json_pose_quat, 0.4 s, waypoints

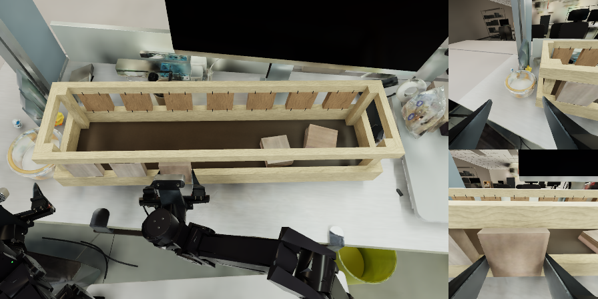R 317 102 139, 98 5 -18, 5 -100 2, 77. L 238 461 186, 92 31 -25, 32 -95 -1, 86. Camera 0 -2 892, 46 -2 -89, 1 -100 3
{"right": {"position": [0.317, 0.102, 0.139], "rotation": [0.010, -0.766, -0.025, -0.642], "gripper": 0.077}, "left": {"position": [0.238, 0.461, 0.186], "rotation": [0.103, -0.781, -0.128, -0.603], "gripper": 0.086}}

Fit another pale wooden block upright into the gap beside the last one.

{"right": {"position": [0.324, 0.105, 0.140], "rotation": [0.016, -0.759, -0.030, -0.650], "gripper": 0.035}, "left": {"gripper": 0.087}}
